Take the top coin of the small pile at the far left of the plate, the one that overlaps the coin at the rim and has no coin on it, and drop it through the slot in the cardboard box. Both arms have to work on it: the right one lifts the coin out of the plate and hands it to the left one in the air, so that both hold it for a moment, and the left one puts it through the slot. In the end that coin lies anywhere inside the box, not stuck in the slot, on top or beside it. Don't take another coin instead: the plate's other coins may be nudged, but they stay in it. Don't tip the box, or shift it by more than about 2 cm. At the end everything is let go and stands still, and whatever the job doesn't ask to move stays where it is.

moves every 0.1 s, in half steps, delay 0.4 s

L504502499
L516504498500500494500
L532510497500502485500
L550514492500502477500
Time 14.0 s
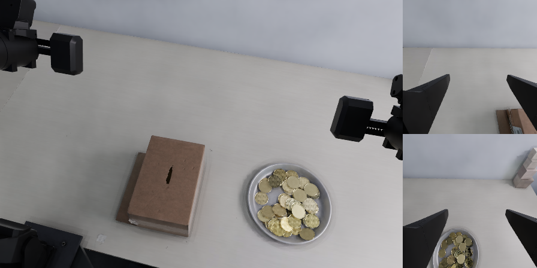C560 R574602318517564575598500479087 L430598355516563576598501479086

L565520486498504471500
L577522479497506466500
L586524472495506460500
L592528464490506457500
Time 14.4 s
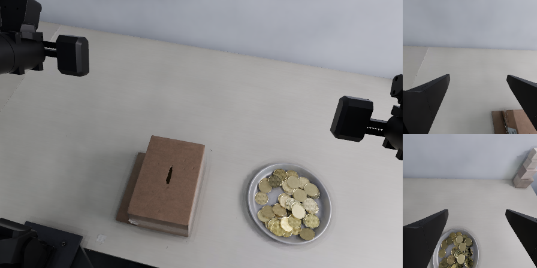C560 R574602318517564575598500479087 L436600354521561576597493478086

L593530453488508456500
L594530443483510455500
L592532435481510453500
L586534428476512453500
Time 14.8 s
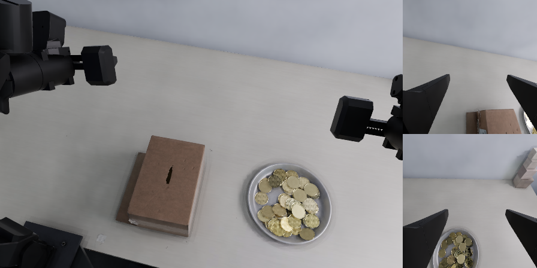C560 R574602318517564575598500479087 L453605349538556573592468477086

L578534422473514456500
L571532418472514460500
L560528417471512464500
L550528420470512467500
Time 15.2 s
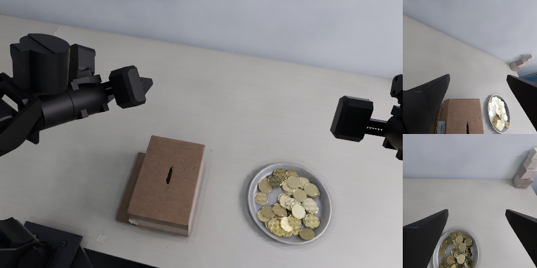C560 R574602318517564575598500479087 L471611336559549564575438478086

L540524429471512471500
L532520435475512476500
L522516446479510483500
L514512459484508488500
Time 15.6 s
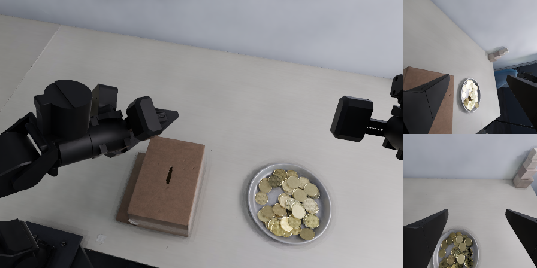C560 R574602318517564575598500479087 L484617320576543549555418487086

L508506475492504492500
L502502491
hold
hold
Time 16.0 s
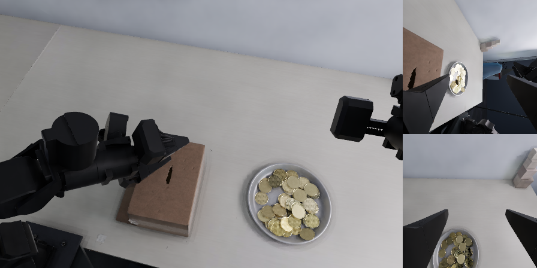C560 R574602318517564575598500479087 L489621308584538537542409498086

hold
hold
R499504502499500502500
R493516506496502507500
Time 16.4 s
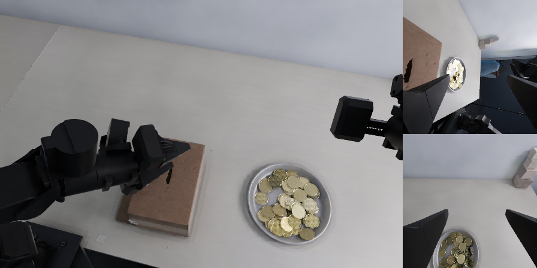C560 R574602318517564575598500479087 L489621307585538537541409498086

R485534513492506515500
R476552519487510522500
R469566521483514528500
R460580521478518531500
R455590519474522534500
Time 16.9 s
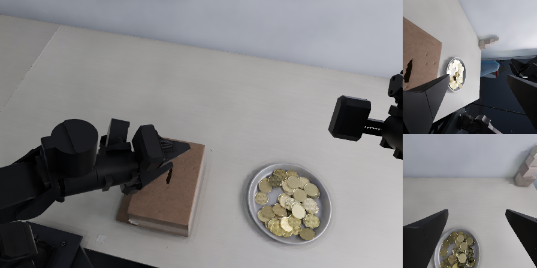C560 R573605319514567573597504477087 L489621307585538537541409498086

R450596514472526533500
R446602509469528529500
R444604501468530528500
R444604493467532524500
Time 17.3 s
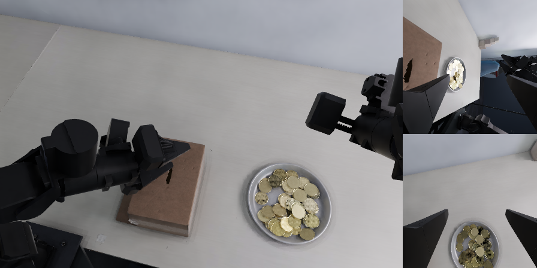C560 R565620323507579560591519464087 L489621307585538537541409498086

R444600484466532520500
R447592480469532515500
R454586475470530510500
R460576474472528506500
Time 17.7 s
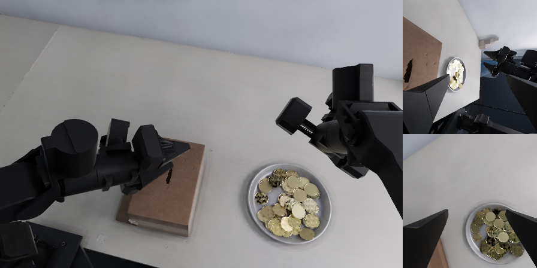C560 R554640323502592540577524441087 L489621307585538537541409498086

R468564474478526502500
R474552474481522499500
R482538480485516500500
R490522488492508500500
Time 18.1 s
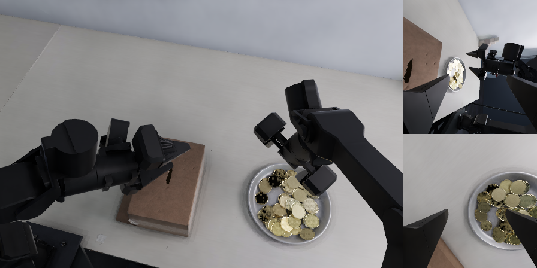C560 R545657318501598519561514422087 L489621307585538537541409498086

R495508495
hold
hold
hold
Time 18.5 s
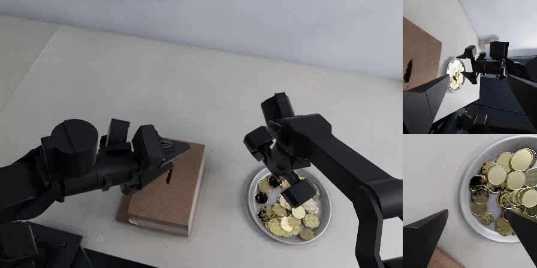C560 R541665314504600509551505414087 L489621307585538537541409498086

hold
R504508501500500500460 L500500500500500500460
R506516500500500500460 L500502500500500500460
R508520498498500499471 L500500500500500500464
R508516498498500499492 L502500499500502500486
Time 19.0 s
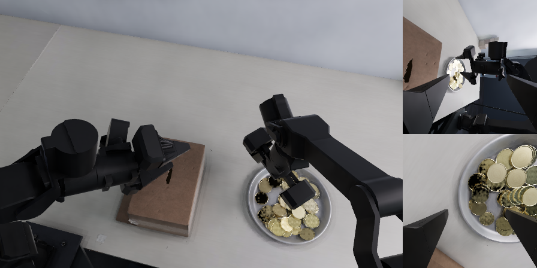C560 R540665314504600508551505414087 L489621307585538537541409498086

R506514498498500501509 L501498502500500500506
R506514498
R504512499
R504512499
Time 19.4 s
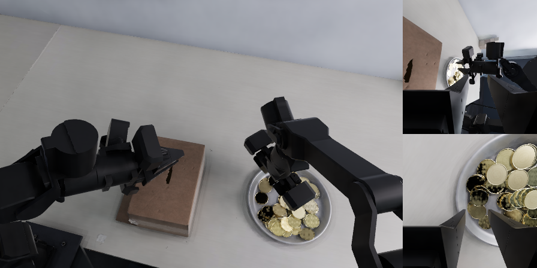C560 R542669314504600507551504414045 L489621307585538537541409498037

R502510499
R502510499
R502510499
R502510499
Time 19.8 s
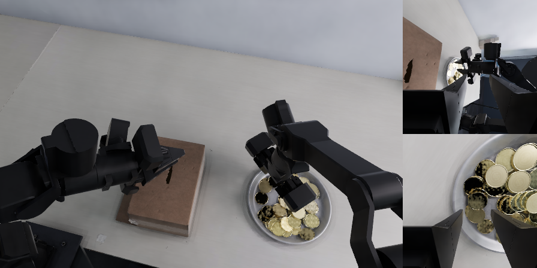C560 R543671314504600507551504414042 L489621307585538537541409498034

R502508499
R502510499
R502510501
R502510499
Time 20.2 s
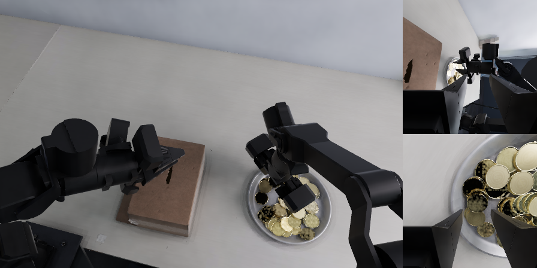C560 R543673314504600507551504414042 L489621307585538537541409498034

R502508499
R499506498
R500506500
R500508500
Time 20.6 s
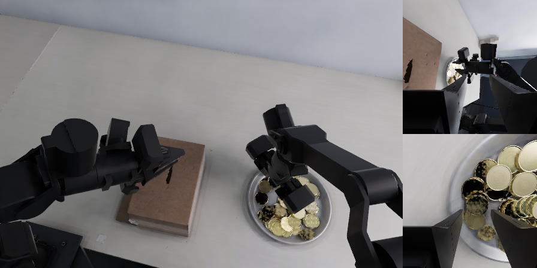C560 R543674314504600507551504414042 L489621307585538537541409498034

R500506500
hold
hold
hold
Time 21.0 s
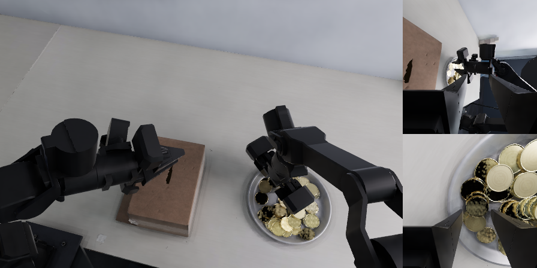C560 R544676314504600507551504414042 L489621307585538537541409498034

hold
R500498500498500499485
R500500500498500499485
R501500502500500500495
hold
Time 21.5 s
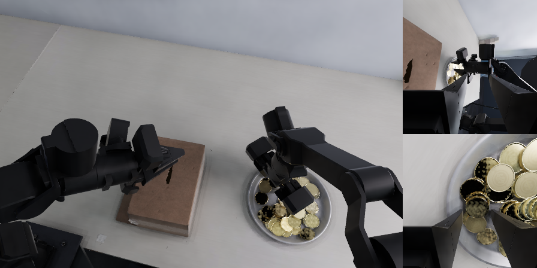C560 R544676314504600507551504414042 L489621307585538537541409498034

hold
hold
R499474498
R500448500
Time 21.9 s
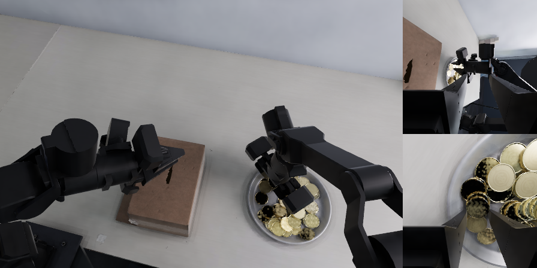C560 R543676314504600507551504414030 L489621307585538537541409498034

R494418502501502502500
R487406497499502504500
R459408495499504513500
R437418490497504518500
R421428491496506522500
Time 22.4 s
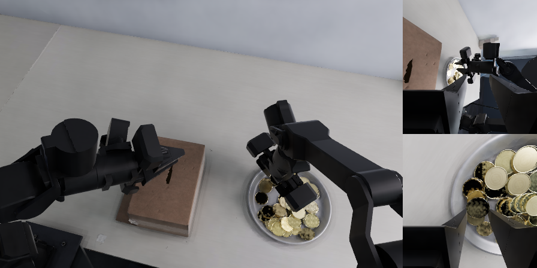C560 R543667314504600506551503414030 L489621307585538537541409498034

R415432492497506526500
R414436491497508526500
R414434491497508526500
R414434491496508524500
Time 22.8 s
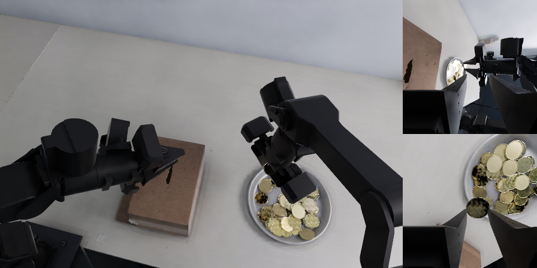C560 R532650313494600504548507412030 L489621307585538537541409498034

R414434489497506526500
R416434490497506526500
R416434490496508524500
R431448492497506519500
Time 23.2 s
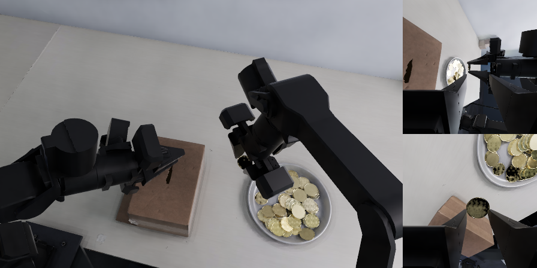C560 R515637311477597503541512409030 L489621307585538537541409498034

R448462494498504515500
R477482498498502509500
R494492500
hold
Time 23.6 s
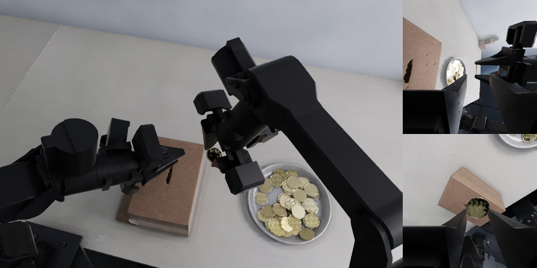C560 R499625309462593502534516407030 L489621307585538537541409498034

hold
hold
hold
L508500500500500500488
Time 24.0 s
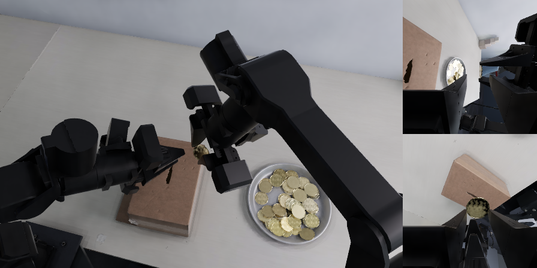C560 R496623309459591502532516407030 L489621307585538537541409498034

L515502500502500499488
L518500499
L516500500
L513500501501498498500
L513500501
L506502500
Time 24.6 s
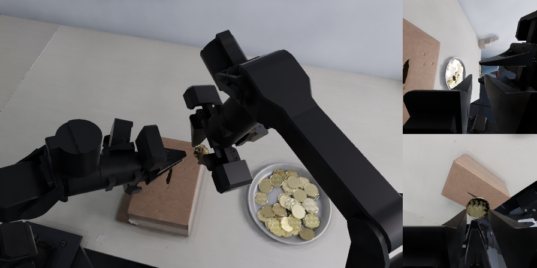C560 R496623309459591502532516407030 L491621307585537537541409497023

L506500500500500500492
L507502502500500500492
L509504504
L509502504
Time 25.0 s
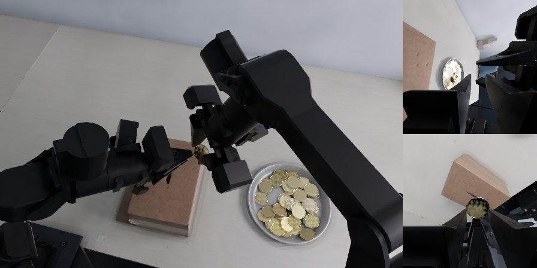C560 R496623309459591502532516407030 L494621307585536538540408496021

L509502504
L509502504
L507502504
L509502502
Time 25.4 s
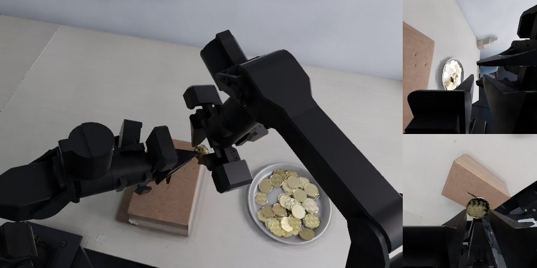C560 R496623309459591502532516407030 L495621308585536538540408497012

L509504502
L507502502
L505502503
L505502503
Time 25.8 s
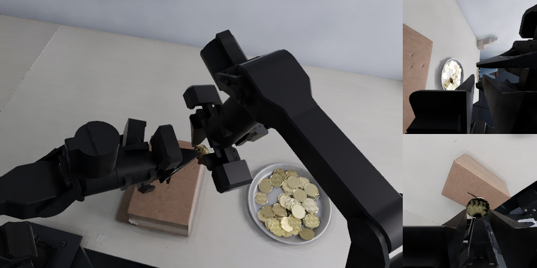C560 R496622309459591502532517407030 L497622308585536538540408497012

L502502501500500500488
L502502499500500500488
hold
hold
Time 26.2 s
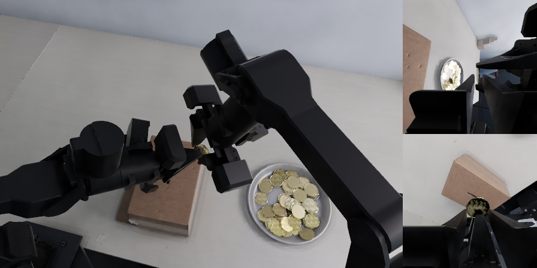C560 R496622309459591502532517407030 L498622309585536538540408497012

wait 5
R501500502500500500521
R500498500500500500521
R518480505510502497511
R540464510518504497500
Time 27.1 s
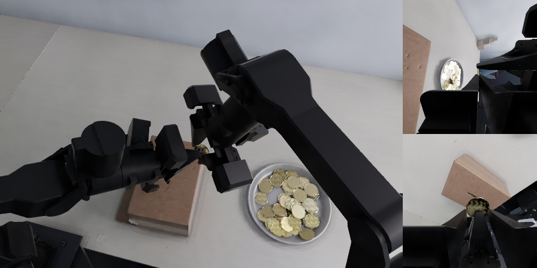C560 R496622309459591502532517407030 L498622309585536538540408497001

R565440517529506494500
R581428521535508492500
R585418522538508494500
R585418522538506494500
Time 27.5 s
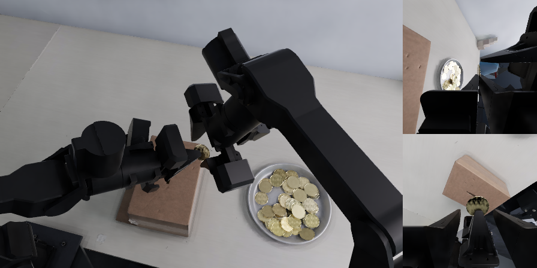C560 R499619310460591508531522407049 L498622309585536538540408497001

R584418520538506494500
R587418522540508493500
R587418522540508493500
R585418522538508494500
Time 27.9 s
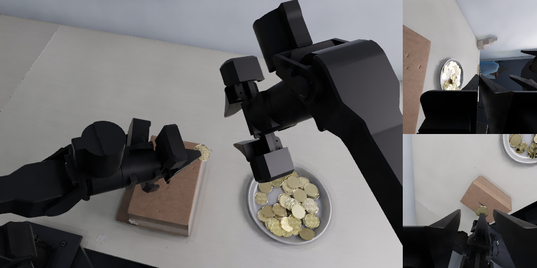C560 R518602315465587535528546416049 L498622309585536538540408497001

R569434516529506494500
R551452511524504496500
R522476506512502499500
R507492502
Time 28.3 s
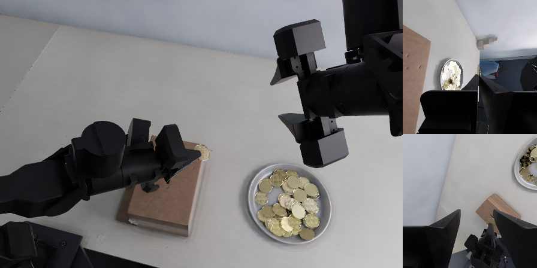C560 R533588320470577556527563427049 L498622309585536538540408497001

hold
hold
hold
hold
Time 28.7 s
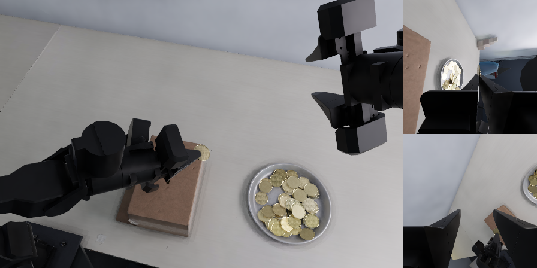C560 R539581321472571565526570434049 L498622309585536538540408497001

hold
L500502500
L502506501500500506499
L504514505499500513499
L504518507499502519499
L505522509498502523499
L505528509498502530499
L503532510497504534499
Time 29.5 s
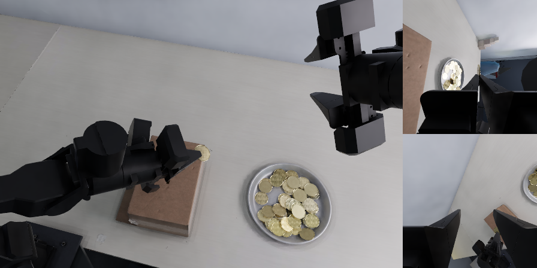C560 R539582321472571564526570434049 L498624309584539538543410497001

L500534506498506536499
L495534505496506538499
L491536505495506541499
L486534502493508543499
